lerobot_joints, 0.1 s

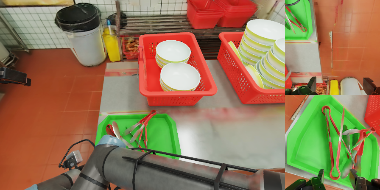R joints 156 -77 113 -111 -124 -136, 198 106 116, 42 -42 -80, 31 -77 56, 54. L joints 73 -127 112 -104 -83 -15, 374 364 424, 49 -1 -87, 0 100 -1, 88. Camera 77 -17 745, 60 -2 -80, -3 -100 0
{"right_j1.pos": 155.8, "right_j2.pos": -77.3, "right_j3.pos": 113.1, "right_j4.pos": -111.0, "right_j5.pos": -123.7, "right_j6.pos": -135.8, "right_grip.pos": 61, "left_j1.pos": 73.3, "left_j2.pos": -126.7, "left_j3.pos": 111.9, "left_j4.pos": -103.8, "left_j5.pos": -82.5, "left_j6.pos": -14.6, "left_grip.pos": 100}

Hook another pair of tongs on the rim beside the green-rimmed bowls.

{"right_j1.pos": 153.2, "right_j2.pos": -75.9, "right_j3.pos": 117.6, "right_j4.pos": -119.1, "right_j5.pos": -124.3, "right_j6.pos": -138.8, "right_grip.pos": 61, "left_j1.pos": 73.3, "left_j2.pos": -126.7, "left_j3.pos": 111.9, "left_j4.pos": -103.8, "left_j5.pos": -82.5, "left_j6.pos": -14.6, "left_grip.pos": 100}
